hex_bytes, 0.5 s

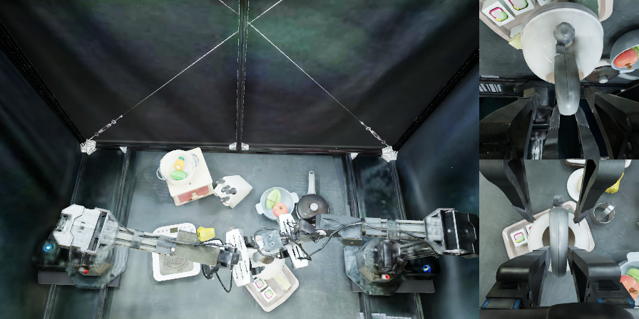R 120 1065 220, -48 87 -12, -25 0 97, 17. L 75 1069 202, 55 82 13, -23 0 97, 49. Camera 1247, 1 90 44, 100 -2 0

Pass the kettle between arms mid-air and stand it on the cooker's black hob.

800800800800800800FFF7F97FD7FD8037F98133B5
